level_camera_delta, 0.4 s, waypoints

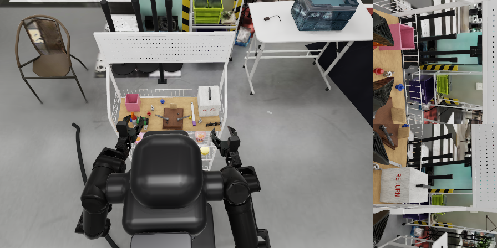R 203 1036 576, -14 25 96, 99 1 14, 70. L -263 1063 654, 9 29 95, 100 0 -9, 50. Camera 1268, 2 87 50, 100 -2 0

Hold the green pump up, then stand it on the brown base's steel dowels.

R483534498450492490499 L469555518447503505489
